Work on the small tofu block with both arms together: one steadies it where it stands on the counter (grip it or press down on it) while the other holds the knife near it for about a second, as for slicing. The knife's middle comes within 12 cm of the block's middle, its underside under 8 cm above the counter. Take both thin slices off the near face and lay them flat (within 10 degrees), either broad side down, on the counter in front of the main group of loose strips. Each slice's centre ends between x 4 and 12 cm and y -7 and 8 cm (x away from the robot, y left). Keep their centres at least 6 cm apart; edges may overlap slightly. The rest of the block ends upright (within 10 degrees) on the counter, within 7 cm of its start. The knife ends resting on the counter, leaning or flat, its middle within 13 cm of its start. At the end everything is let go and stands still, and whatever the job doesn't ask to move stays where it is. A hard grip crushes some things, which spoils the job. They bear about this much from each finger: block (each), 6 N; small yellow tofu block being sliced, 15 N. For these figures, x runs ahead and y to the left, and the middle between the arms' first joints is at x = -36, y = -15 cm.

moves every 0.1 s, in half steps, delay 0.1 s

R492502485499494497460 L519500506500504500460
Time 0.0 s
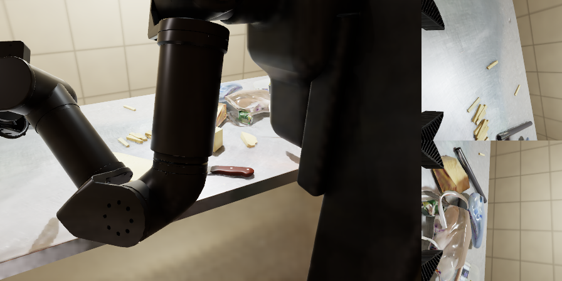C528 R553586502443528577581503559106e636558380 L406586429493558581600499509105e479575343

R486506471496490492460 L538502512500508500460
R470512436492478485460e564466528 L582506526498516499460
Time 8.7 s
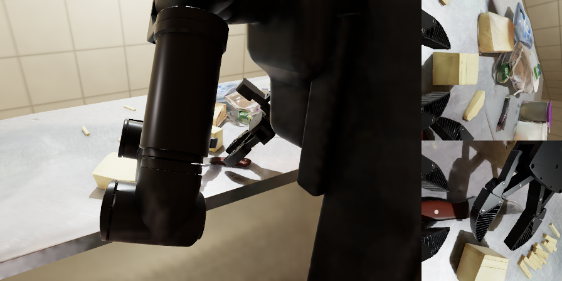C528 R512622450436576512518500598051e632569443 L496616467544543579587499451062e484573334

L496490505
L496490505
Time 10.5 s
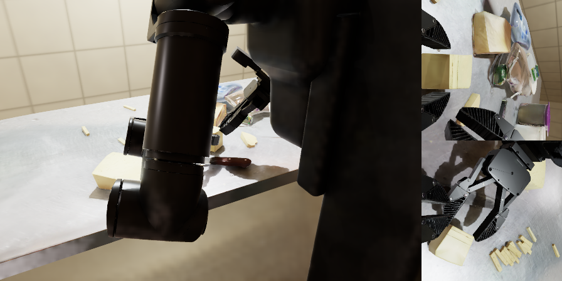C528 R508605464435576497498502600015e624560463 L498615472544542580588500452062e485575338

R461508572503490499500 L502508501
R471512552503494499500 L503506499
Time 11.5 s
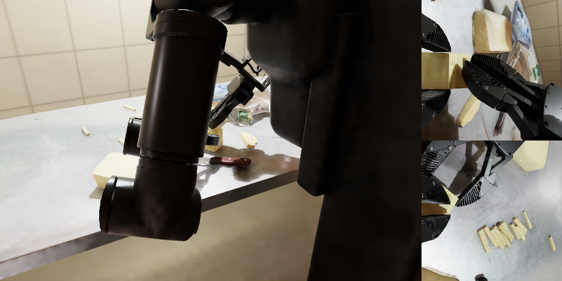C528 R499610479436576495491499600014e618554473 L498616473544542579587500451053e483575339

hold
hold
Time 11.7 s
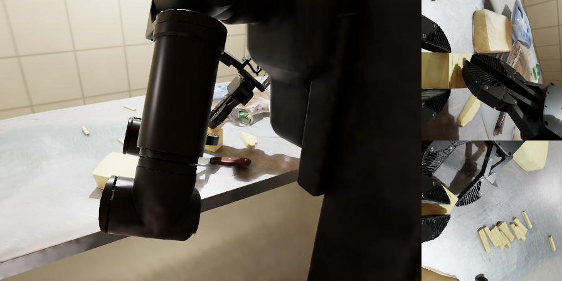C528 R499610479436576495491499600014e618554473 L498616473544542579587500451052e483575339

hold
L500498500500500500507
L500498500500500500507
L501500503500500500506
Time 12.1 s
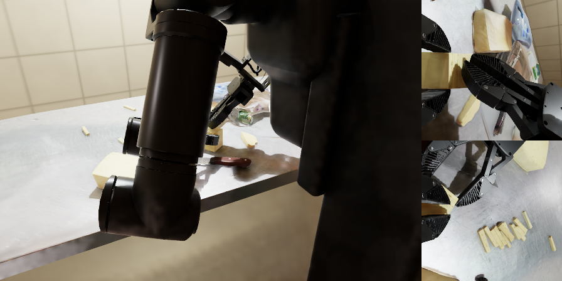C528 R499610479436576495491499600014e618554473 L498616473545542579587500451055e483575339

L501502503
hold
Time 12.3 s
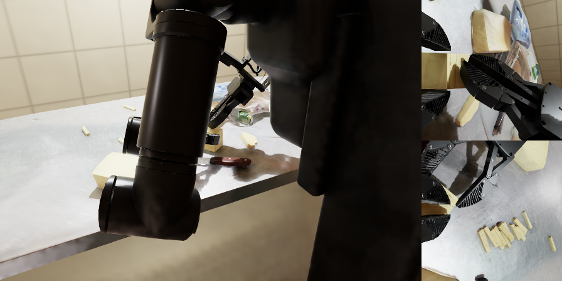C528 R499610479436576495491499600014e618554473 L498615473545542579587500451058e483575339

L502504501
L500504500500498500491
L500504500500498500491
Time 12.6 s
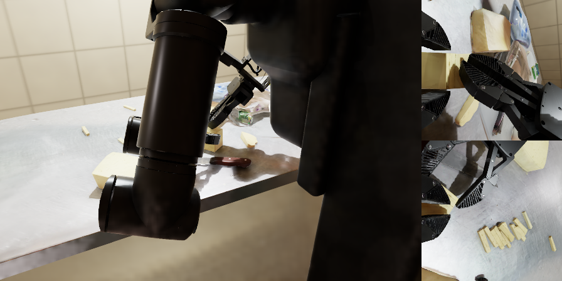C528 R499610479436576495491499600014e618554473 L499615473545542579587500451058e483575339

L501502498500500500493
hold
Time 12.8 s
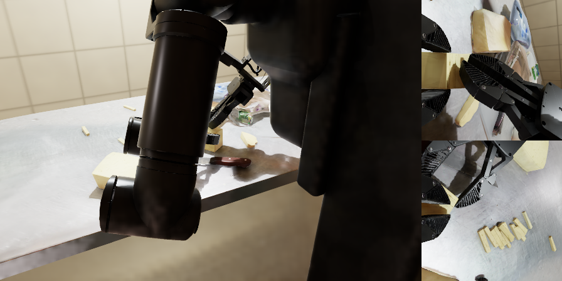C528 R499610479436577495491499600014e618554473 L499616473544542579587500451053e483575339

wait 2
L499502497
L497500495
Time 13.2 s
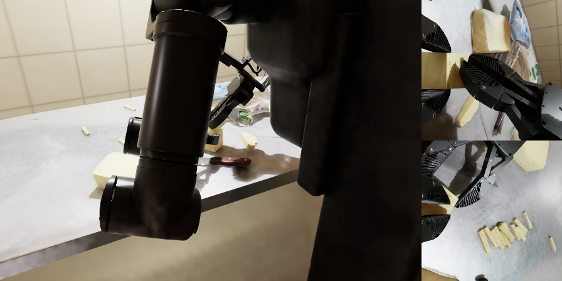C528 R499610479436577495491499600014e618554473 L499616473545542579587500451052e483575339

L495500490
L493500487
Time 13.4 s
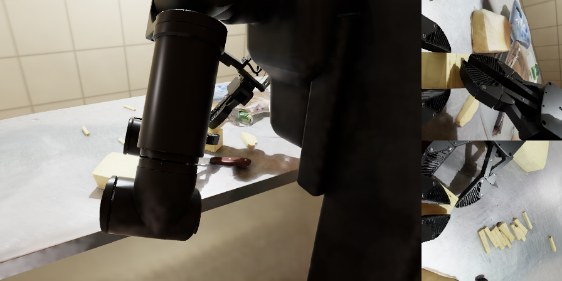C528 R499610479436577494491500600014e618554473 L498616473544542579587500451052e483575338

L492498485
L490496484
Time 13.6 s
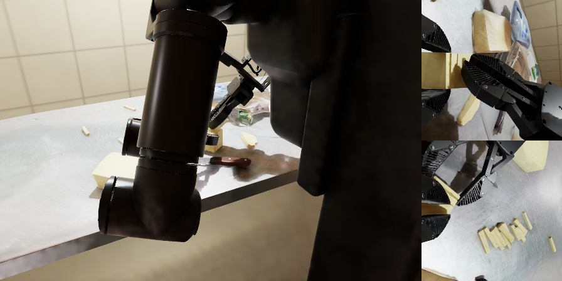C528 R499610479436576494491500600014e618554473 L498615472544542579587500451052e483574338

L490490484
L492484487
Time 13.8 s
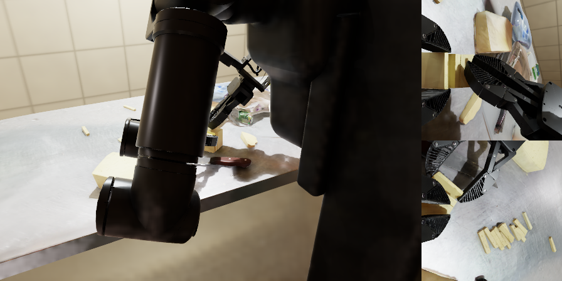C528 R499610479436577494491500600014e618554473 L497615470544542579587500451052e482574336

L495486494
L498492499
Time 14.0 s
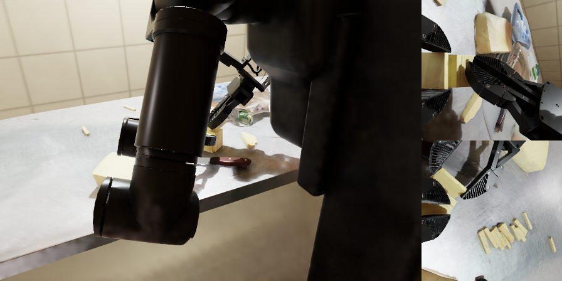C528 R499610479436577494491500600014e618554473 L496614469544542579587500451052e482573335

L500496500
hold
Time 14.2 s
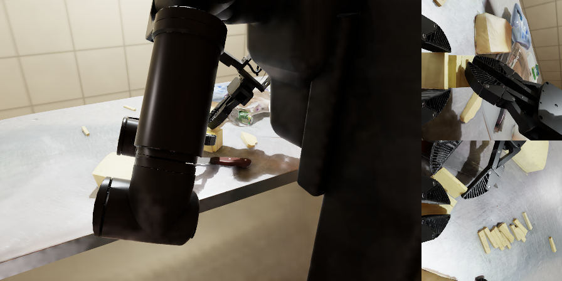C528 R499610479436577494491500600014e618554473 L496614469544542579587500451052e482573335

hold
hold
hold
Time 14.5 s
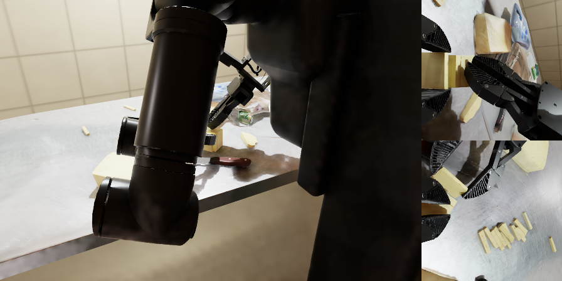C528 R499610479436577494491500600014e618554473 L496614469544542579587500451052e482573335

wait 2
L498496499498506508500
L494492498498514514500
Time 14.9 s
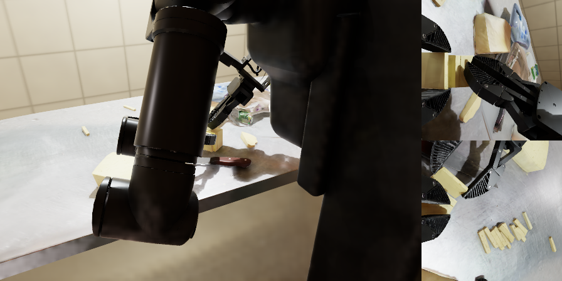C528 R499610479436577494491500600014e618554473 L496614468545543579587501450052e481573335

L485480500497526529500
L477476499493536542500
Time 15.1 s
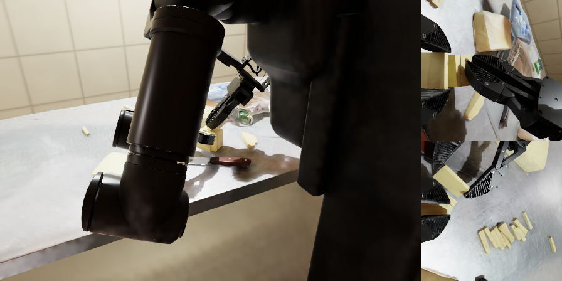C528 R499610479436577494491500600014e618554473 L495613468547547575583506444052e476572336

L474468502496542547500
L476468503496544547500
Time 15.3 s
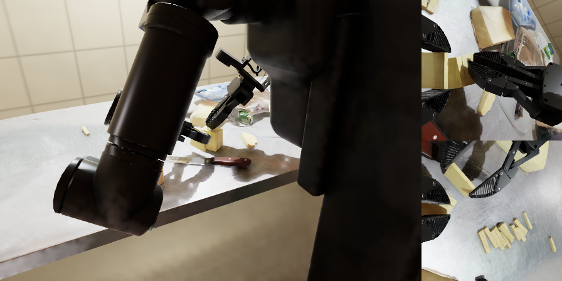C528 R499610479436577494491500600014e618554473 L493611467549557566573516433052e467570340

L476480503493544548500
L477484507495544549500
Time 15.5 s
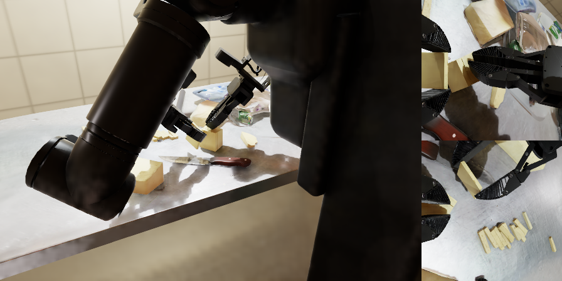C528 R499610479436577494491500600014e618554473 L490608467548567557557525422052e457566345

L478494510496544547500
L478502510494544546500
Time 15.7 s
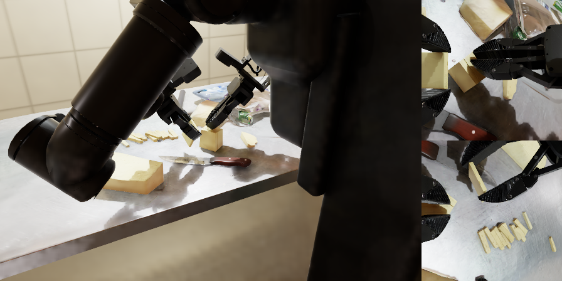C528 R499610479436577494491500600014e618554473 L488607467545574550543531415052e451563350

L477512512493544548500
L479514514493544548500
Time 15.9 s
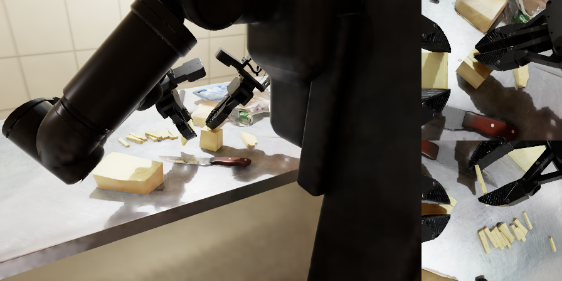C528 R499610479436577494491500600014e618554473 L485608467537584539518535408052e444560359

L479518512493544548500
L481520515494542546500
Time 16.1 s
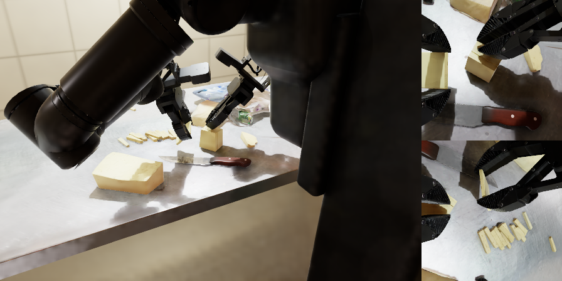C528 R499610479436577494491500600014e618554473 L483610468527591531497533406052e442558366

L483522516494542546500
L483522516494544546500
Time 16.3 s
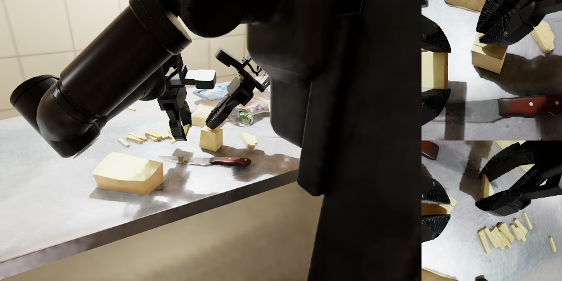C528 R499610479436577494491500600014e618554473 L481612469518595527482530406052e441556370

L483522516492544546500
L481522515491544548500
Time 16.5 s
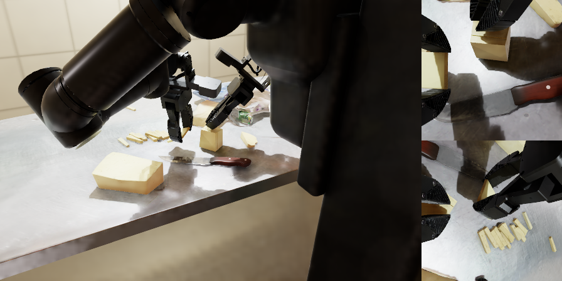C528 R499610479436577494491500600014e618554473 L478614470503598522458521412052e441555378

L483528514493540542500
L486536510494536538500
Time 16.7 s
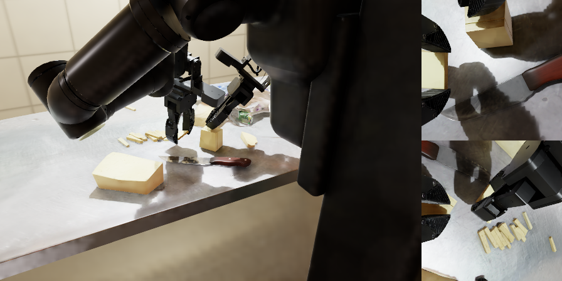C528 R499610479436577494491500600014e618554473 L476617471489597520442510419052e441554384

L492538506497520522500
L501534503498506506500
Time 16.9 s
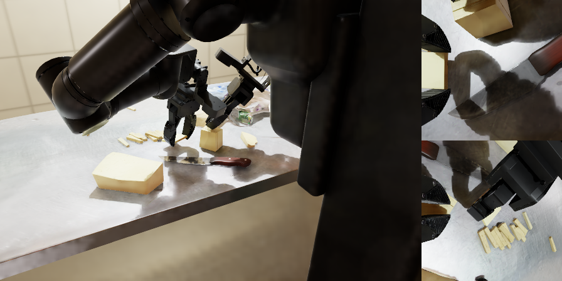C528 R499610479436577494491500600014e618554473 L475621472480596520433501426052e442554387

L500524500
L503518499
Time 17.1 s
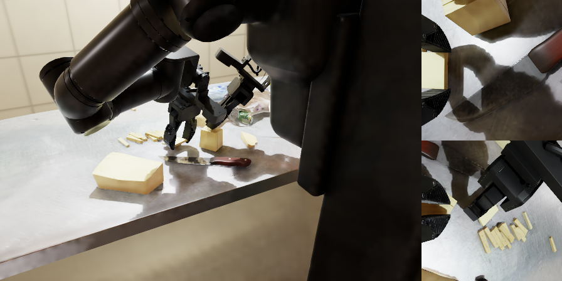C528 R499610479436577494491500600014e618554473 L475623472479596520432500426052e443554388

L504510501500500500511
L504504501500500500511e494490506
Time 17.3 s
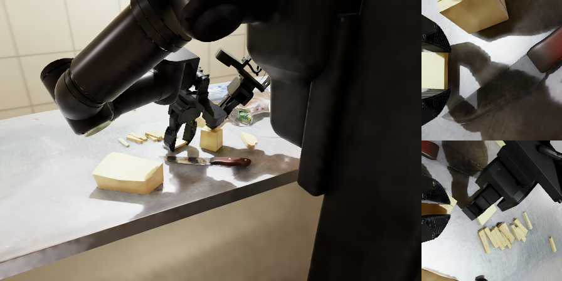C528 R499610479436577494491500600014e618554473 L475625472479596519432500426053e443555388

L502502501500500500509e494490506
L497500501
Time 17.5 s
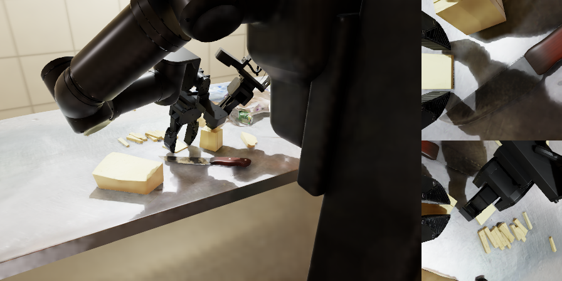C528 R499610479436577494491500600014e618554473 L475625472479596519432500426060e443554388

hold
hold
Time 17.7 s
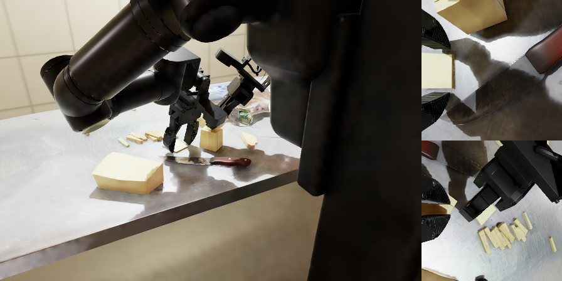C528 R499610479436577494491500600014e618554473 L475625472479596519432500426062e442554388

hold
L501484503502494494500
L502470501502490488500
L507462498505472470500
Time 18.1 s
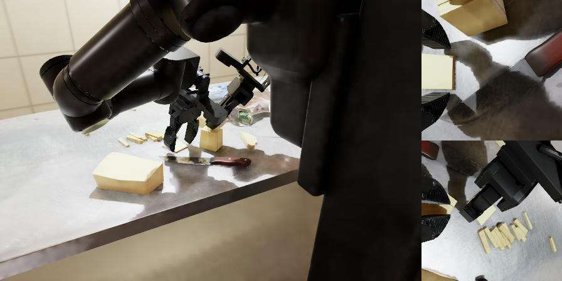C528 R499610479436577494491500600014e618554473 L476623472481596519434502425062e442553388

L517462493508458454500
L520468489509452450500
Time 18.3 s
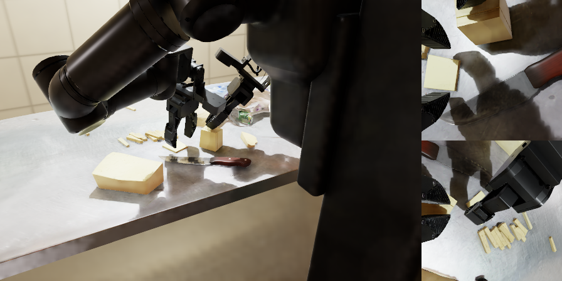C528 R499610479436577494491500600014e618554473 L477619472492598519444512418062e441553384

L520472489509452450500
L523474488507454450500
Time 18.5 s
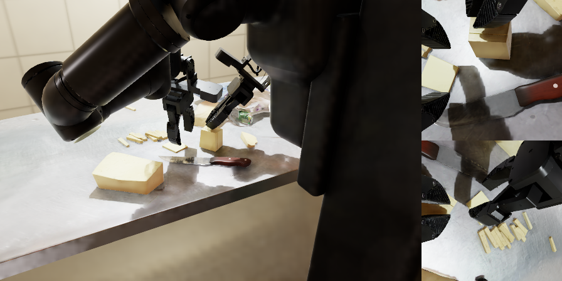C528 R499610479436577494491500600014e618554473 L479617472503598522458521412062e440554380

L521474488507454450500
L522478490507452450500
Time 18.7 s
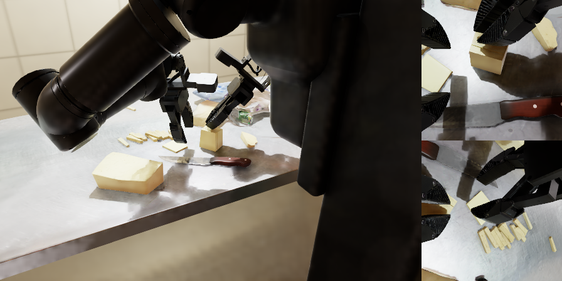C528 R499610479436577494491500600014e618554473 L482613471520594528484531406062e440555372

L520482489507452450500
L522488490507454450500
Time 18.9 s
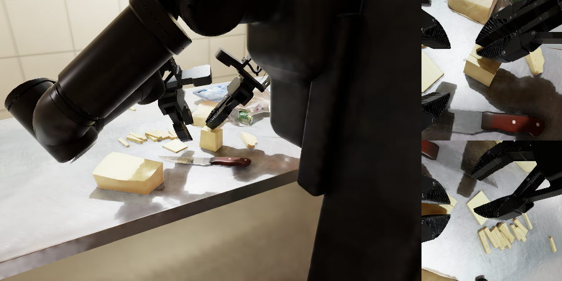C528 R499610479436577494491500600014e618554473 L485611470532588535507535407062e441557365

L520492489507454450500
L524500491506452447500
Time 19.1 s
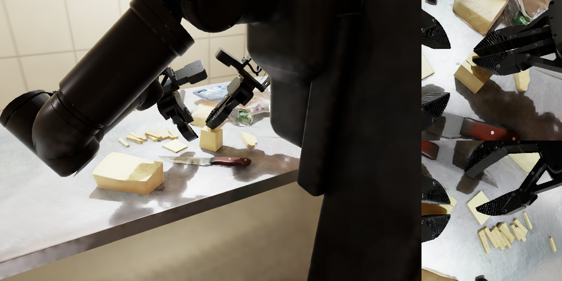C528 R499610479436577494491500600014e618554473 L487609470541580544529535411062e444559358

L525508493506452447500
L525518493505452449500
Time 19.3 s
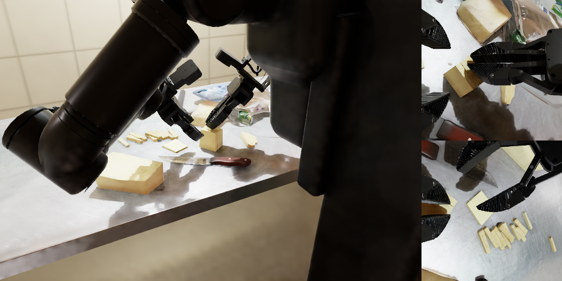C528 R499610479436577494491500600014e618554473 L489609470546572552545531416062e448561352

L525522495505454449500
L523526494505456451500
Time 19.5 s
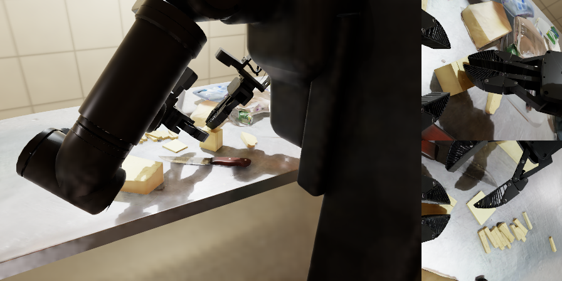C528 R499610479436577494491500600014e618554473 L493610470549559564568521430062e458566344

L518526495505458456500e607530454
L514520496503472470500
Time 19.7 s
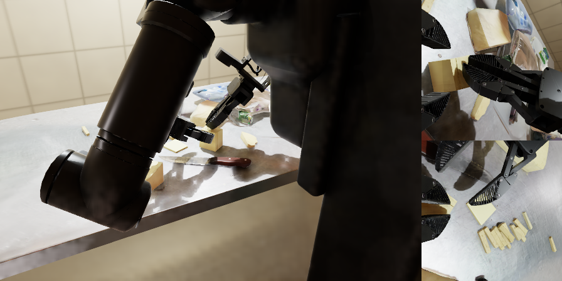C528 R499610479436577494491500600014e618554473 L495612470547549573580510441062e468570339

L509516497500482479500
L500504500500492492500
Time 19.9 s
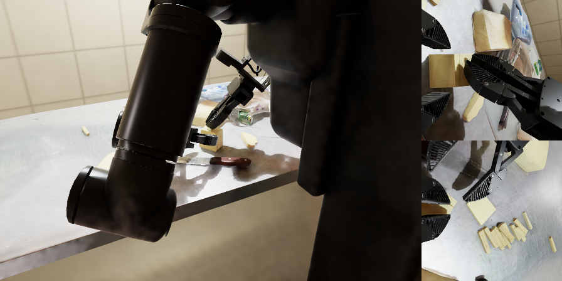C528 R499610479436577494491500600014e618554473 L497614470545544578586502449062e475571336

L501504498
hold
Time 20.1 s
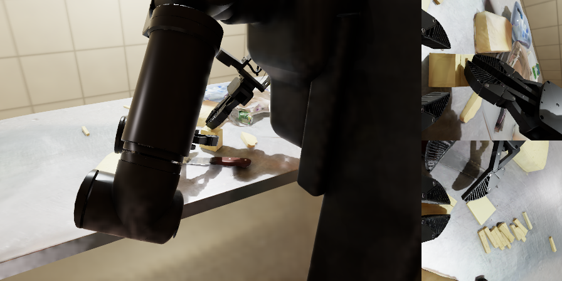C528 R499610479436577494491500600014e618554473 L497614469545542579587500451062e477572335

hold
L502502507
L507504513
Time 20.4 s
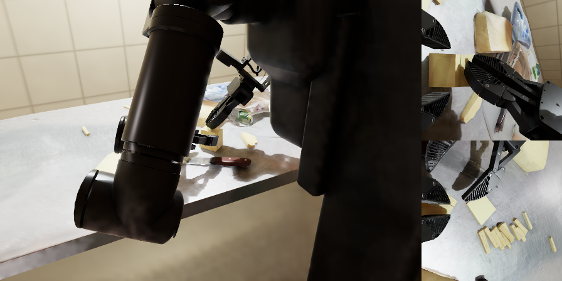C528 R499610479436577494491500600014e618554473 L497614470545543579587500451062e477572336

L513506519
L514508521
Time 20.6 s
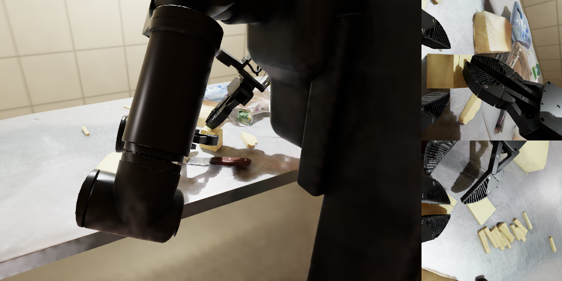C528 R499610479436577494491500600014e618554473 L497615471544543579587501451062e477572337

L511506518
L507504511
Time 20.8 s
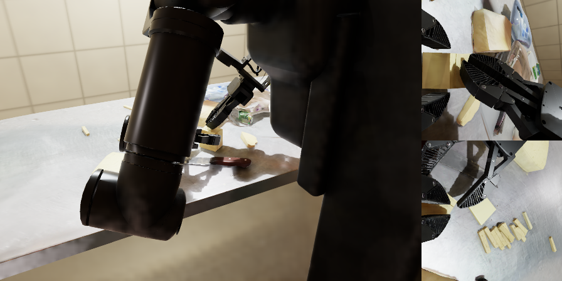C528 R499610479436577494491500600014e618554473 L499616473544543579587500451062e478573339

L503502505
hold
